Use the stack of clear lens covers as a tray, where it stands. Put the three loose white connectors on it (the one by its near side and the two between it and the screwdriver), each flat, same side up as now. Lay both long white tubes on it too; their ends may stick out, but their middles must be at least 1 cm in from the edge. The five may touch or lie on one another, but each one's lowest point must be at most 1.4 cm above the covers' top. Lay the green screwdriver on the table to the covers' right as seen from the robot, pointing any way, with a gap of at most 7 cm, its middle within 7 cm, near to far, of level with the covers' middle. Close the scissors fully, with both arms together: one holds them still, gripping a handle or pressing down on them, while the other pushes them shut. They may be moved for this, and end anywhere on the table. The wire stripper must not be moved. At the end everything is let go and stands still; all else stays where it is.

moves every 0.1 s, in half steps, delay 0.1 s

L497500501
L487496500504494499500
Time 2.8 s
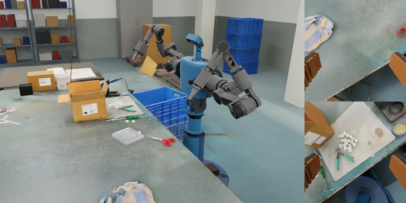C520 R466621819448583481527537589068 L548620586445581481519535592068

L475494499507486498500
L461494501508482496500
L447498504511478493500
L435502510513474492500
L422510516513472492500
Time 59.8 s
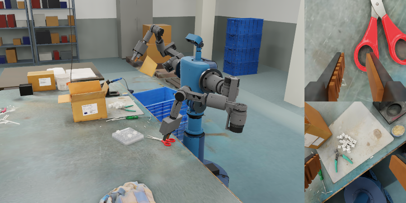C520 R464621819448584485529534589068 L521694619476594522566500575021

R447516477523508500500
R436522464527508501500
R429532449531506503500
R428546429533502503500
R431560407532496505500
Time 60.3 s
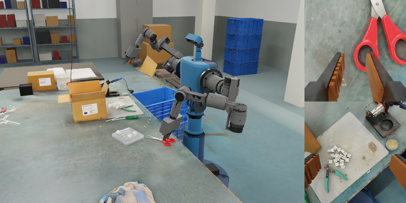C520 R446629807446584511535510593068 L521694619476594522566500575021

R441576387530490506500
R454594369528484506500
R473610352523478506500
R496620341516474504500
R522628334510472502500
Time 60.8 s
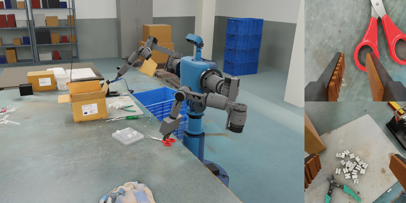C520 R436650777439577521523492597068 L521694619476594522566500575021

R547628334504472501500
R571622339498470499500
R588610351495472496500
R597594367491474495500
R596574388491478495500
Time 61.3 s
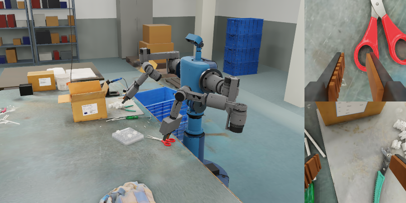C520 R451681736436577505499493600068 L521694619476594522566500575021

R583556411491484495500
R566538435491488495500
R539520463494492498500
R516506486
R503502497
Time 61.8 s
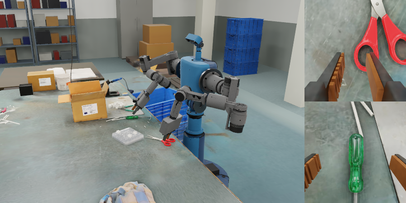C520 R468692718439579492487500599068 L521694619476594522566500575021

hold
hold
hold
R496508501500500500479
R491518501500500500479
R489524500500500500485
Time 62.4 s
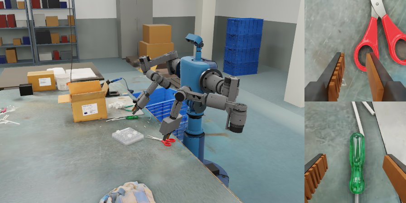C520 R467693718439579492487500599053 L521694619476594522566500575021

R489524500500500500490
R491520501
R493516502
R496512501
R496512501
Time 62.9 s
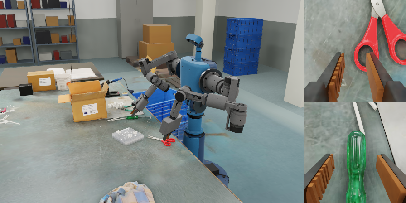C520 R465698718439579492487500599041 L521694619476594522566500575021

R494512500
R494510500
R496510501
R496510501
R496510499
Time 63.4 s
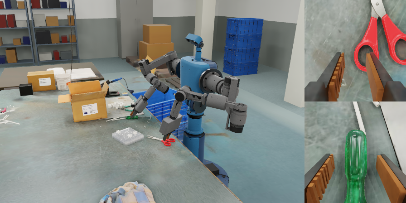C520 R464701718439579492487500599041 L521694619476594522566500575021

R496508499
R498504499500500500460
R500500500500500500460
R500500500500500500479
R500500500500500500480
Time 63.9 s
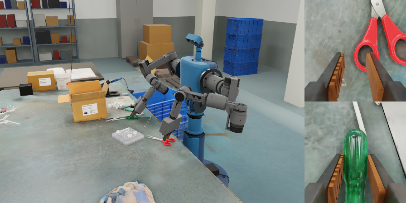C520 R463702718439579492487500599022 L521694619476594522566500575021

R500500500500500500480
R500454500
R500408500
R496436499
R498482499
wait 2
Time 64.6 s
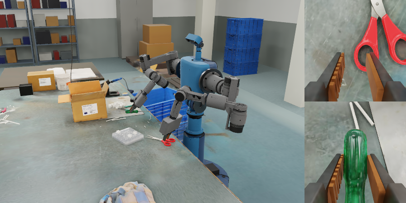C520 R463691717439579492487500599022 L521694619476594522566500575021

R495500490500494500490
R491500478500488500490
R491498473500486500490
R491498473500486500490
R491500473500486500490
R493500483500492500490
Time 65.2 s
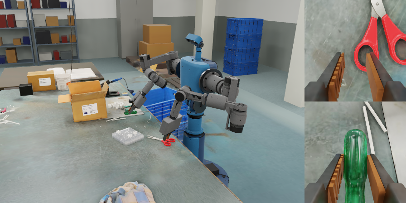C520 R461691712440579485476500597022 L521694619476594522566500575021

R493500483500492500490
R492500476500488500490
R491502473500486500490
R491502473500486500490
R491502473498486499490
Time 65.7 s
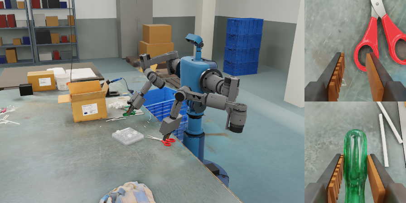C520 R458691705442579479465499593022 L521694619476594522566500575021

R494500481498490499490
R494500481500490500490
R492502476500488500490
R492504474500486500490
R492504474500486500490
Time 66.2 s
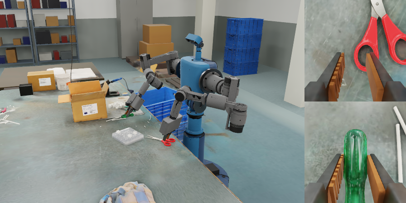C520 R456692700445579472455500589022 L521694619476594522566500575021

R491502473500486500490
R494502481500492500490
R494502481500492500490
R494504476500486500490
R492504474500486500490
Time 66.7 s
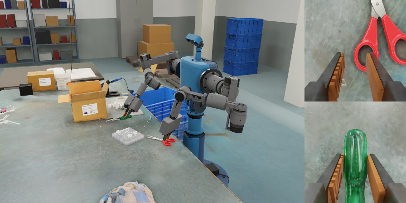C520 R454693694448579467445499584022 L521694619476594522566500575021

R491504473500486500490
R491504471498486499490
R496502482498492499490
R495504483500492500490
R492506476500486500490
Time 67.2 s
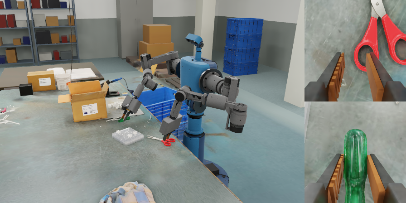C520 R452694688452579461436499577022 L521694619476594522566500575021

R492506474501486498490
R492506474500486500490
R493506472498486499490
R496506482498492499490
R495508483500492500490
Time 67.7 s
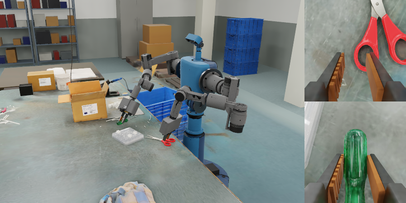C520 R450695681458579455427500569022 L521694619476594522566500575021

R493512478500486500490
R494512476500486500490
R494514476500486500490
R494514475501486498490
R498508482499492497490
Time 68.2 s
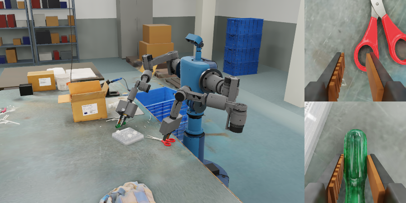C520 R447699676463579451419499559021 L521694619476594522566500575021

R502508488
R496514492
R500514494
R501510496
R501504498500500500520
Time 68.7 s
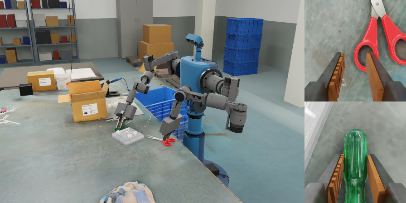C520 R447702673465579450418500557021 L521694619476594522566500575021

R500500500500500500520
R500500500500500500509
hold
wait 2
R500458500
R500416500
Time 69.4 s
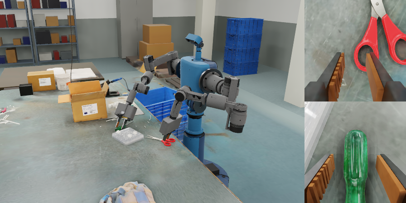C520 R447700673465579450418500557041 L521694619476594522566500575021

R497426514499508502475
R496456528499518502475
R494482521501510503491
R495494507
hold
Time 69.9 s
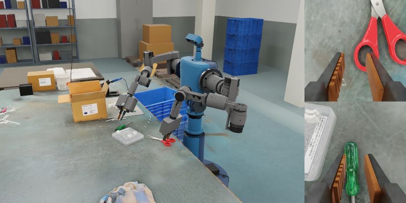C520 R447688676461579452422500563017 L521694619476594522566500575021

hold
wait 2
R500504506500502500500
R498514523503508499500
R494528547505516498500
R493536568505524498500
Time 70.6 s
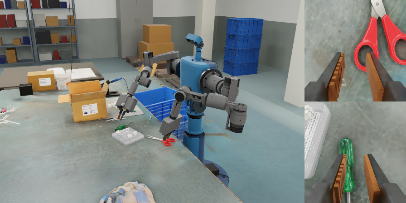C520 R447690680459579455425499566017 L521694619476594522566500575021

R490538581504528499500
R489534590504532501500
R489528594501534504500
R493518591498532506500
R494510583495530507500
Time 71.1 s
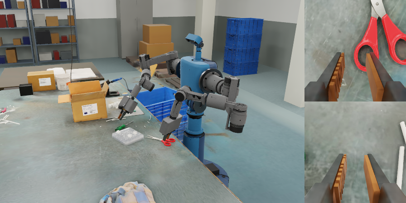C520 R445698702448579469447498585017 L521694619476594522566500575021

R496504571493528508500
R498502552494520506500
R499500532497512503500
R500500513
hold
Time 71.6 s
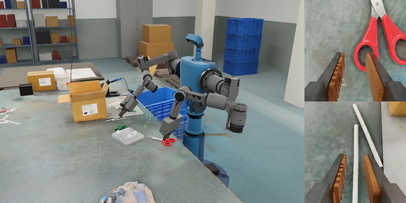C520 R445698716439576476464500593017 L521694619476594522566500575021

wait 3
R498502499
hold
R500504500
R500506500
R498506499
R498504499
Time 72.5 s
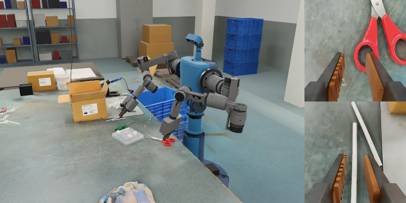C520 R444699716439576477464500593017 L521694619476594522566500575021

R500504500
R498506499
R498506499
R500506500
R500506500
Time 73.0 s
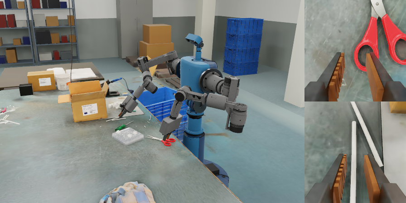C520 R444701716439576477464500593017 L521694619476594522566500575021

R499506497
R498504499
R498504499
R498506499
R500504500
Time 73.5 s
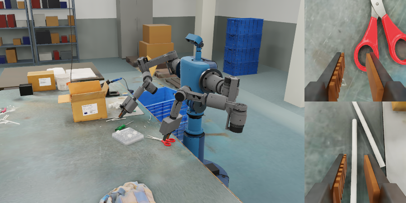C520 R444702716439576477464500593017 L521694619476594522566500575021

R500502500
R498504499
R498504499
R500504500
hold
